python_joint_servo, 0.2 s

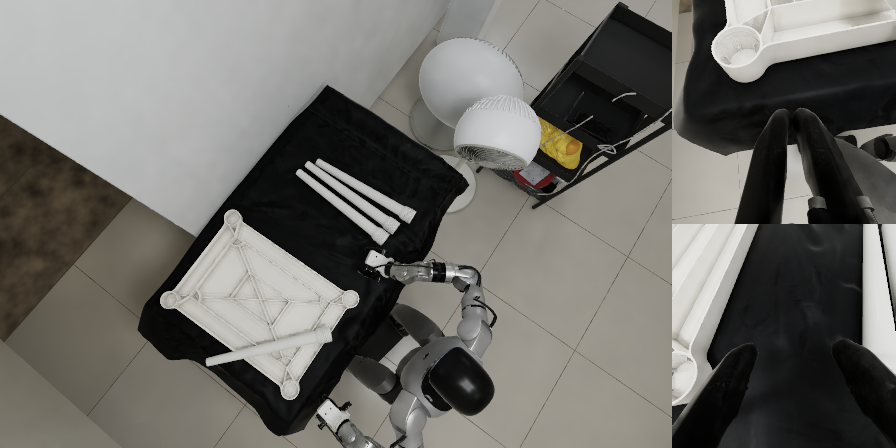R joints -44 -50 47 -5 77 37 -28, 374 -94 92, 74 27 -62, 38 -93 5, 60. L joints 54 36 32 -35 -42 33 -14, 143 306 63, 72 5 -69, 4 -100 -3, 0. Camera 279 118 1455, 18 -16 -97, -68 -73 0
right.servo_j([-0.771, -0.867, 0.814, -0.096, 1.341, 0.649, -0.496])
right.gripper.move(0.060)
left.servo_j([0.951, 0.636, 0.553, -0.615, -0.738, 0.578, -0.243])
left.gripper.move(0.000)

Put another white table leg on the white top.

right.servo_j([-0.739, -0.929, 0.773, 0.090, 1.276, 0.550, -0.419])
right.gripper.move(0.061)
